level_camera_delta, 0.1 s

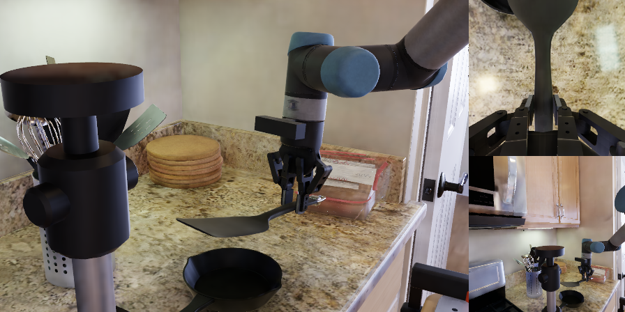R 110 386 893, -8 99 -10, -72 2 70, 23. Camera 465, 0 32 95, 100 0 0

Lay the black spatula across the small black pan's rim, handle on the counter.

R497518499499478502477
